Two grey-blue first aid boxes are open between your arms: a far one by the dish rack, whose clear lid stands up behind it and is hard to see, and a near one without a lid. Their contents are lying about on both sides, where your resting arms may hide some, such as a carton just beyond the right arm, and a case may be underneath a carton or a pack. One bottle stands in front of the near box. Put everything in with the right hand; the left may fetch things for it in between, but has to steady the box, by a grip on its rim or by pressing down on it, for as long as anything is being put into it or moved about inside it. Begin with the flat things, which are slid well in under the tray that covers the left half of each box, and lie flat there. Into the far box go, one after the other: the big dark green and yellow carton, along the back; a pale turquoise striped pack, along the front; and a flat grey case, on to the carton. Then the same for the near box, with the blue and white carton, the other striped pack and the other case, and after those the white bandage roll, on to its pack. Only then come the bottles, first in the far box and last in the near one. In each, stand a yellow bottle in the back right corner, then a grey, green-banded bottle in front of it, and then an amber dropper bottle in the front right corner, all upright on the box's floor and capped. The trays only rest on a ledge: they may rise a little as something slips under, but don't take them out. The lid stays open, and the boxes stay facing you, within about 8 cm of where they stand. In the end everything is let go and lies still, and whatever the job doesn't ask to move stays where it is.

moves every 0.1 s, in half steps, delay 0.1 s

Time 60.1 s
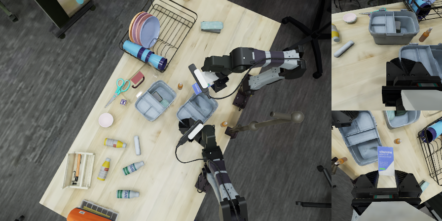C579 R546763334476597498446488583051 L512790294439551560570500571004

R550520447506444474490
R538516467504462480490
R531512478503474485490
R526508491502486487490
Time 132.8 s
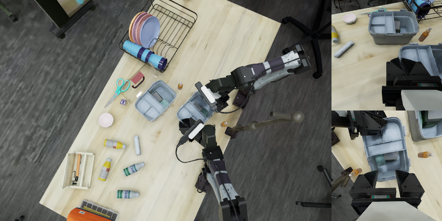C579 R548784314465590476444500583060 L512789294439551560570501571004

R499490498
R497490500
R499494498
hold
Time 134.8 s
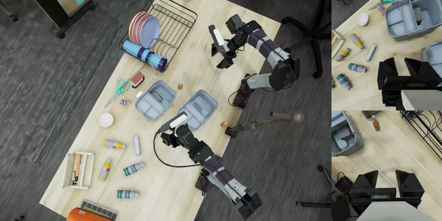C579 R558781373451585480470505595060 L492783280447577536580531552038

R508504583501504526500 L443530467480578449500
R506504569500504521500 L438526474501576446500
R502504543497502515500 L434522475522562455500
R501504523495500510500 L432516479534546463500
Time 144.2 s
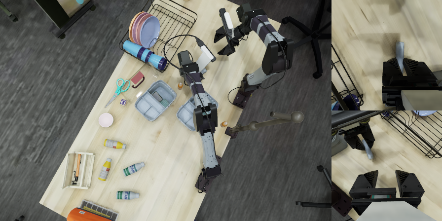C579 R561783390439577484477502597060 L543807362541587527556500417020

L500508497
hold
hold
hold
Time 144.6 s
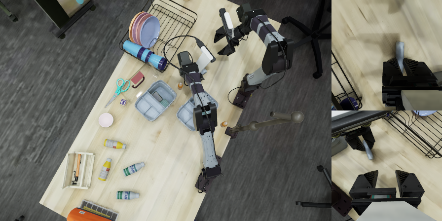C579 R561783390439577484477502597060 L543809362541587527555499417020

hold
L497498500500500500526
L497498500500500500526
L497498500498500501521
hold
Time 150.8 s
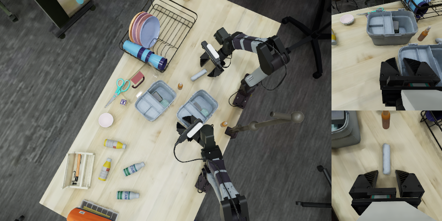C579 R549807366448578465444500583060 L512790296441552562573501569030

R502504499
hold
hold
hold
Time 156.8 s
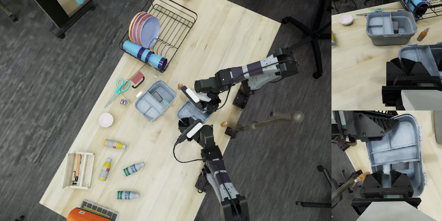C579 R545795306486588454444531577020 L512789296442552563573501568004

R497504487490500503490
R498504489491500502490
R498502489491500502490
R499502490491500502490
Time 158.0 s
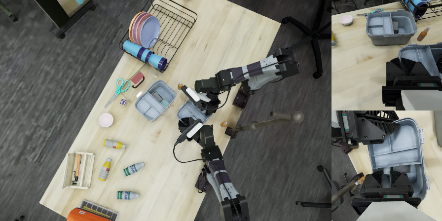C579 R544795304483585450444534576020 L512789296442552563574501568004

R501502502500500500514
R501502502500500500513
R501500502500500500512
hold
hold
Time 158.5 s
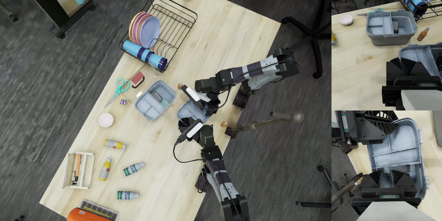C579 R544795304482585450445533576032 L512789296442552563574501568005

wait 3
R519494513506498495500
R532486525510498494500
R528468555529504504500
R522454581549512514500
R511444575551512525500
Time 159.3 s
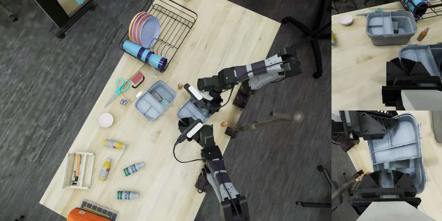C579 R547793307481587455445529578032 L512789296442552563574501568004

R501438557546508532500
R497452534532504525500
R493466519521502519500
R487478516512504511500
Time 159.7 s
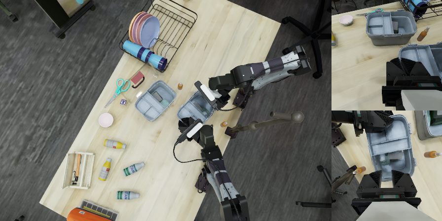C579 R551785313469590470443507582032 L512789296442552563574501568004

R485484513509506508500
R482484510507506508500
R482484510507506508500
R481484508507504508500
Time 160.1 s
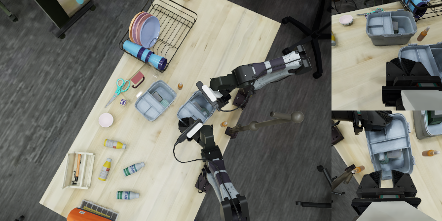C579 R551784314468590472443505582032 L512789296442552563574501568004

R482484507507504508500
R484484506504502507500
R487490503
R491496502
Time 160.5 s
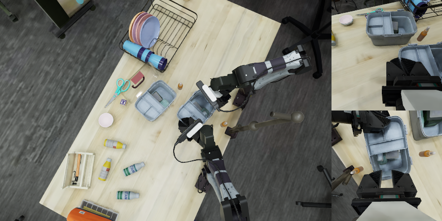C579 R550783314465590474444502583032 L512789296442552563574501568004

R494498502
R494498500
R494498500
R496498498
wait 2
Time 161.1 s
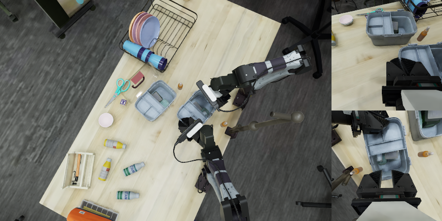C579 R549782315464590475444501583032 L512789296442552563574501568004

hold
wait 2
L500500500502500499540
L500500500502500499540
L505500506505502496540
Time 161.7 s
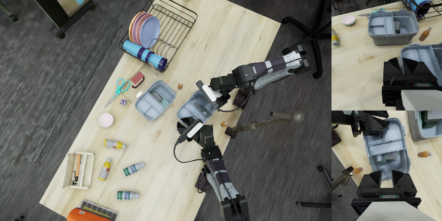C579 R549782315464590475444501583032 L509790293437552558570506571043

L520498520509510492531
L522498523511512491524
L522500523509512489510
L521500521508512491500
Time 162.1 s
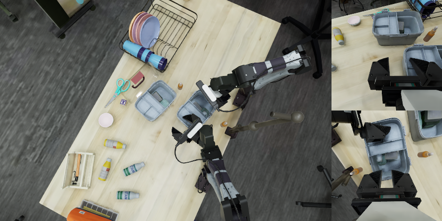C579 R549782315464590475444501583032 L509790293437551558570506571073

L518500518508510493500
L515498514506508495500
L511498501499504496500
L508498488490502495500
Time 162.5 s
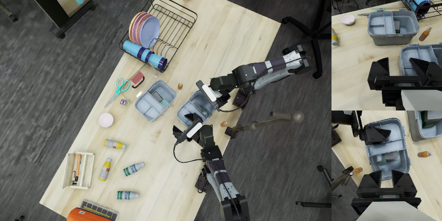C579 R549782315464590475444501583032 L511790295441552561573502569074

L504472486490500498500
L501446489492500499500
L486428502498504501500
L470426508501508502500
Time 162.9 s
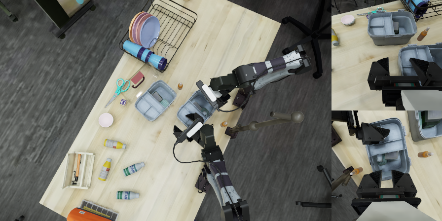C579 R549782314464590475444501583032 L512785295442554562574501568074

L424452488498496501500
L390470473497488503500
L362496455494476500500
L351504451496472501500
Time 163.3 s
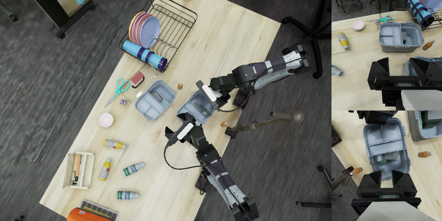C579 R549782314464590474444501583032 L495780289437555554565500576074

L346502453496470501500
L342496454497468503500
L339492453500466503500
L336494450500466503500
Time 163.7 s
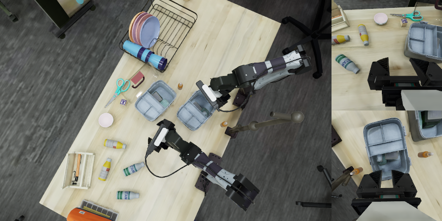C579 R549782314464590474444501583032 L473786280431562538549501587074

L346500450500468500500
L354502449499470498500
L370502456498474501500
L381502460498478501500
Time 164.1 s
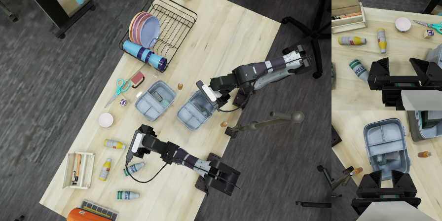C579 R549782314464590474444501583032 L449790271428566523531500595074

L401502464500482500500
L413500466500484500500
L435498474500488503500
L457500481498492501500
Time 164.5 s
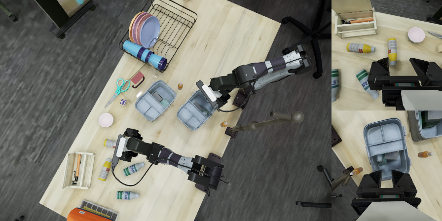C579 R549782314464590474444501583032 L433791266427566516522500597074

L477500488
L484496490
L485494492
L487494490
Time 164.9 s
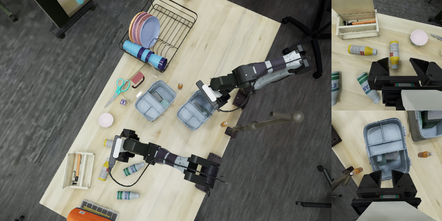C579 R549782314464590474444501583032 L431792265427566516521500598074

L488496489
L488496489
L492498491
L496500495
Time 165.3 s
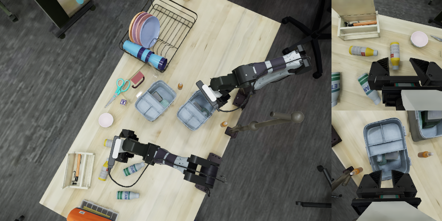C579 R549782314464590474444501583032 L429791264426565515520500598074

L500502497
L502504496
L502504496
L500502497
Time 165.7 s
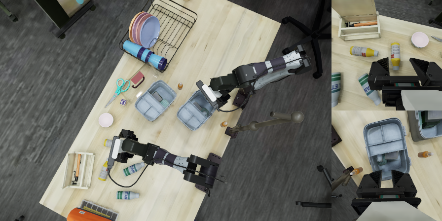C579 R549782314464590474444501583032 L429791264426565514520501598074

hold
hold
hold
hold
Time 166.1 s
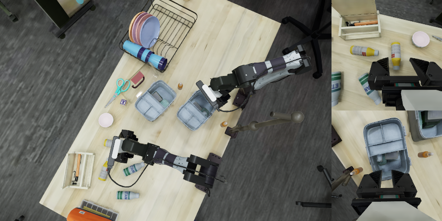C579 R549782314464590474444501583032 L429792264426566514519501598074

L487504503503500503500
L475510505502500506500
L463530506504500507500
L454542508504500507500
L458550507504500507500
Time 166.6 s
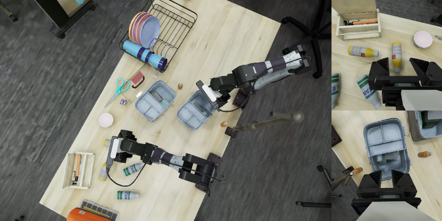C579 R549782314464590474444501583032 L426798264427567513519501598074

L464550507504500507500
L478536505504502507500
L488526505502502506500
L493506504502502506500
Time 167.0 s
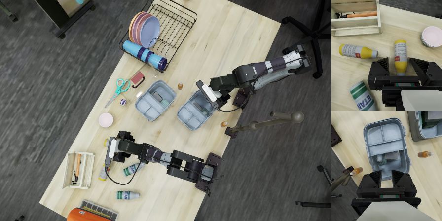C579 R549782314464590474444501583032 L423808263427568512518501598074

L497500505
L498500504
hold
L501502504
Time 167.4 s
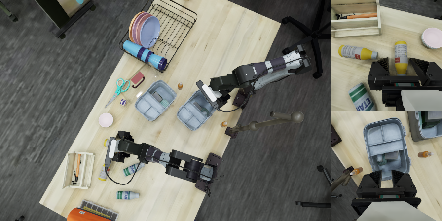C579 R549782314464590474444501583032 L422807264426567513518501598074

L503502503
L503504503
L504506502
L507508502
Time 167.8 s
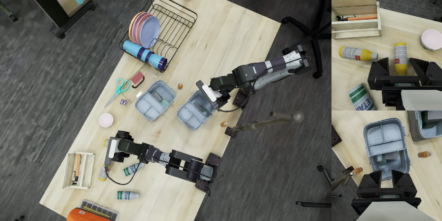C579 R549782314464590474444501583032 L422806264425565513518501598074

L508510501
L506508500
hold
hold
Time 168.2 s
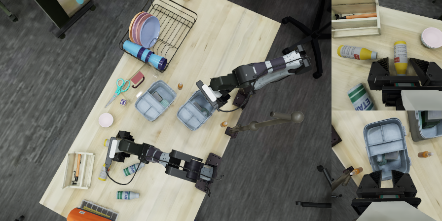C579 R549782314464590474444501583032 L423808264426566514519501598074

hold
hold
L500498500500500500460
L500498500500500500460
L500498500500500500460
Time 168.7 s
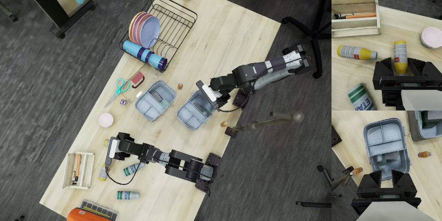C579 R549782314464590474444501583032 L423808264426566514519501598047

L499498498500500500461
L500498500500500500462
L499498498500500500462
L516498500504498489490
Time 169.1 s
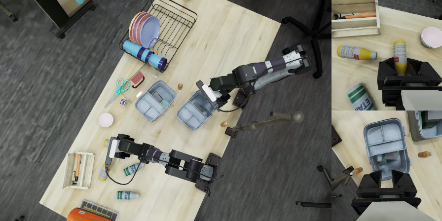C579 R549782314464590474444501583032 L423808264426566514519501598039

L533496501507498481490
L572486510523490459490
L609474517540484439490
L648460529554476422490
L670448536562468415490
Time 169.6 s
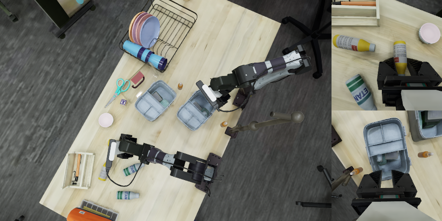C579 R549782314464590474444501583032 L431806265437575518514488598039

L681440540564458411490
L682430544561452411490
L678430548555448408490
L676432552550446407490
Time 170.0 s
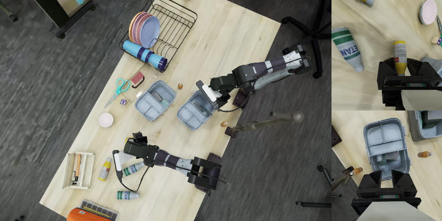C579 R549782314464590474444501583032 L455801268467589532484461591039

L673440552544442404490
L677446554539442401490
L669452553530444403490
L661460549524446405490
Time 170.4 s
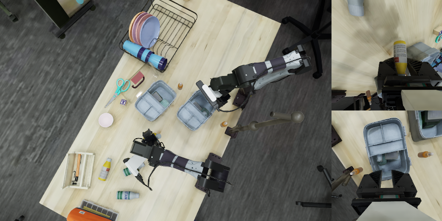C579 R549782314464590474444501583032 L477795274495589545444461573039

L646472541518452413490
L635484532512458419490
L614490526508464430490
L597492525508470438490
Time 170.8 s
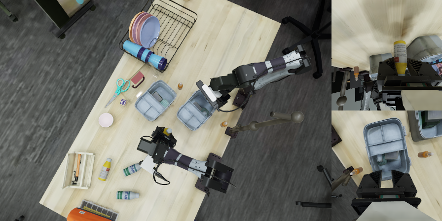C579 R549782314464590474444501583032 L496795280518583553417484553039

L578492517505478454490
L562492510503488466490
L546488508503494476490
L535482507504496483490
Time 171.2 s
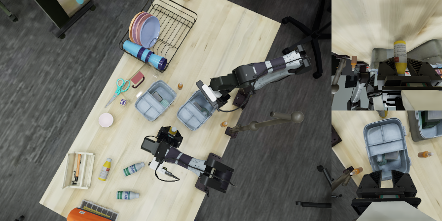C579 R549782314464590474444501583032 L503797281525580555411496546039

L534482505503498485490
L534484505503498485490
L532484504504500486490
L532482504504500486490
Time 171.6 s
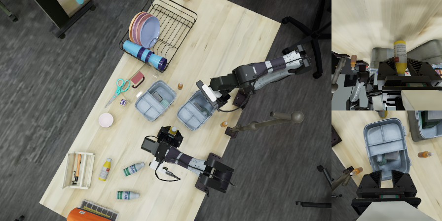C579 R549782314464590474444501583032 L503797281526579556411497545039

L531484502502500487490
L524488500499500490490
L516492500500500494490
L507496499
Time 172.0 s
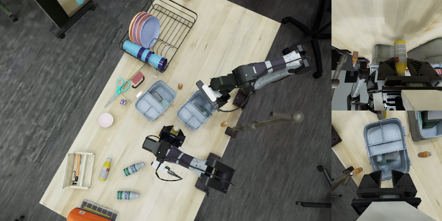C579 R549782314464590474444501583032 L506795282530577556411501546039

hold
hold
hold
hold
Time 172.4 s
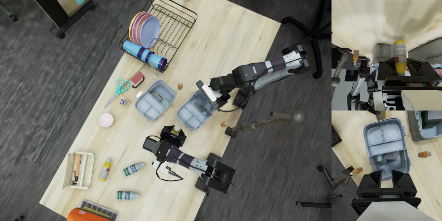C579 R549782314464590474444501583032 L507795282531577557411502546039

L491508502501500504490
L485518505502500506490
L488528505502500506490
L490536503
L496536501498500501490
L497530500497500497490
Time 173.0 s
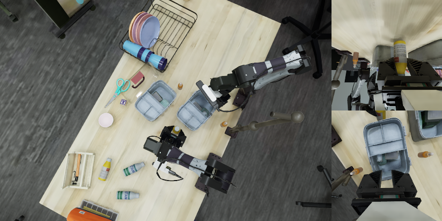C579 R549782314464590474444501583032 L507798282529577557411500546039

L496522501
L494518500
L496514501
L496514501
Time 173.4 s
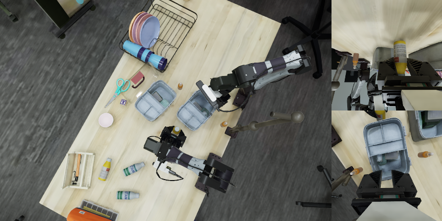C579 R549782314464590474444501583032 L508799282530577557411501545039

L496514501
L496514501
L497512500
L497506500
L497506500
